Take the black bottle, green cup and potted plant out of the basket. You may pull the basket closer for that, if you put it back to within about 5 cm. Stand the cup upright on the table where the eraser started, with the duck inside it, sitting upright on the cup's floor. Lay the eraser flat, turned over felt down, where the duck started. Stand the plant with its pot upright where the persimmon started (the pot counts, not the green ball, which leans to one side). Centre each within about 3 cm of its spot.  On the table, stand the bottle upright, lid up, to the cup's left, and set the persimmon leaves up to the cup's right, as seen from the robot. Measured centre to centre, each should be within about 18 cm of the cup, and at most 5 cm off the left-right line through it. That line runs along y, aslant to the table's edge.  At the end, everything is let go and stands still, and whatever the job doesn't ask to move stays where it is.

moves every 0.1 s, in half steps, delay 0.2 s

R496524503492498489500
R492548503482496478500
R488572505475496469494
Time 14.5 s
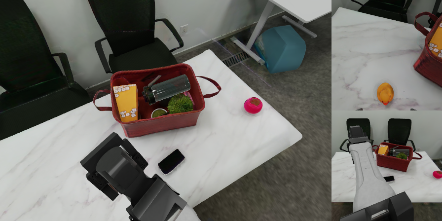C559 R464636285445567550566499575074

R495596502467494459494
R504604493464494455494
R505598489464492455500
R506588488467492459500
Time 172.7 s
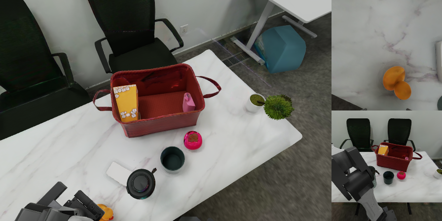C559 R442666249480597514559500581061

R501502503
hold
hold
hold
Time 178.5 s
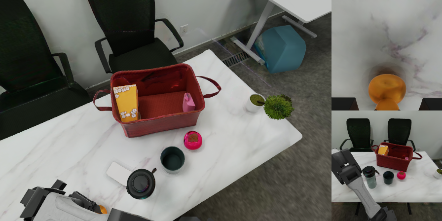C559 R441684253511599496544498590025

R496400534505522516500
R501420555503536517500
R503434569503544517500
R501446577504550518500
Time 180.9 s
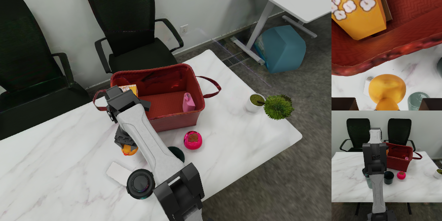C559 R467659308490599502596511476025

R588460495499556506500
R589462489500554504500
R589464484498554504500
R560468488503538504500
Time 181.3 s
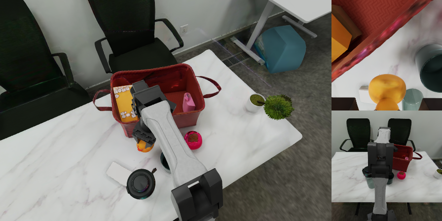C559 R482656310490599501586510450025

R558476482499536502500
R556482477496534503500
R548486477497528501500
R544494475494522499500
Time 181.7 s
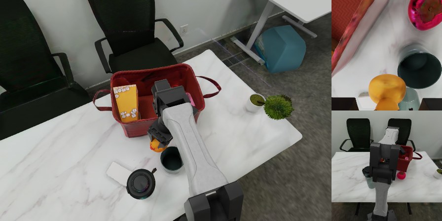C559 R493654309490599502574509433025

R535502471495514497500
R532508467491508495500
R531506469493508496500
R528502476496506496500
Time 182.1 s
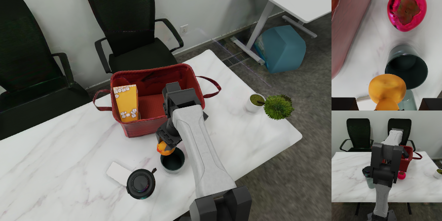C559 R499655307491600498567505426025

R525502477497506496500
R525500477497504496500
R525500477
R526498480500504496500
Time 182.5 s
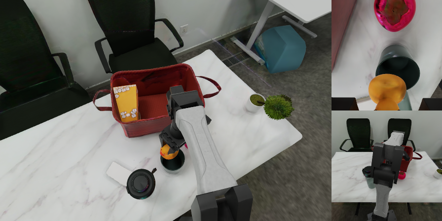C559 R502658304491599493565500424025

R523498480500502496500
R519492485
R516492486
R516492486
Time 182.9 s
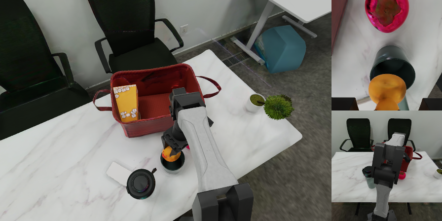C559 R503659303492599490564498423025

R516492486
R515492488
R515490488
R515490488504500496500
R515490488504500496500
R514490489504500496500
R514490489504500496500
R514490489506500496500
R514490489506500496500
R514490489506500496500
R515490488504500496500
R515490488
R513490491
R513494493
R513494493
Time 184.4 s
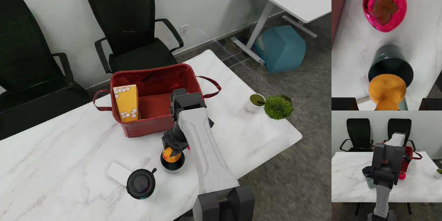C559 R504659302492599490563498423025

R513494493
R513494493
R513494493
R513494493
R510494494
R508496497
R505500498
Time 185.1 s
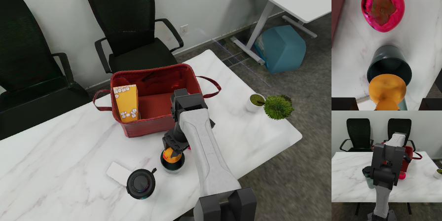C559 R504658302492599491563498422025

R504504497
R504504497
R507520499
R509534500
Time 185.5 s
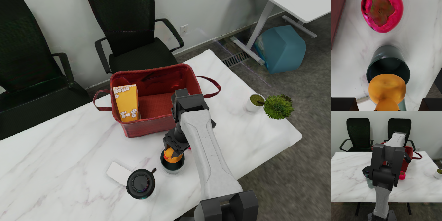C559 R505658301492599492563498422025

R509548505
R506552514506498501500
R503552521511498501500
R499552524513498502500
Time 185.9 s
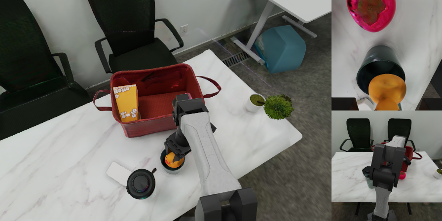C559 R506663298493599486563494422025

R498552526513498502500
R496552525513498502500
R496536525511500501500
R497536523511500501500
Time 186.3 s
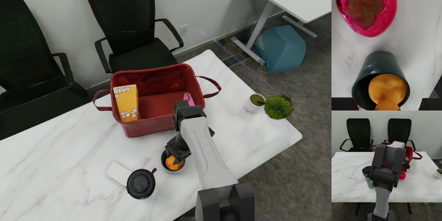C559 R507671298493599487563494423025

R497536523509500500500
R497540519507500499500
R498528521507500499500
R498528521507500499500
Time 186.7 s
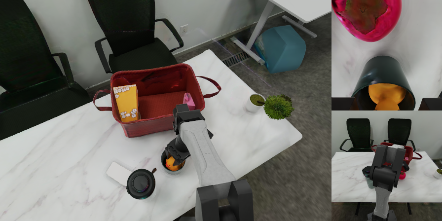C559 R506675299493599489563496423025

R497530519
R499534515
R500534513
R499534515
